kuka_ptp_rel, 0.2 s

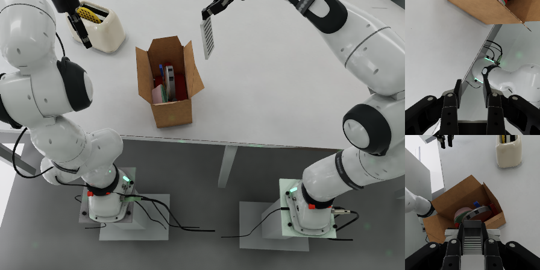R joints 23 -8 8 -102 43 111 -45, 419 41 421, -7 70 -71, 91 -24 -33, 24. L joints 30 -11 -18 -105 -13 66 70, 367 443 307, -43 -28 -86, -70 -49 51, 34. Camera -313 19 1129, 41 2 -91, 6 -100 1

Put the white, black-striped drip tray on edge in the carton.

R: PTP_REL {A1 1.04, A2 1.36, A3 0.62, A4 0.10, A5 3.03, A6 2.30, A7 -8.54}
R: GRIP(0.1)
L: GRIP(33.9)
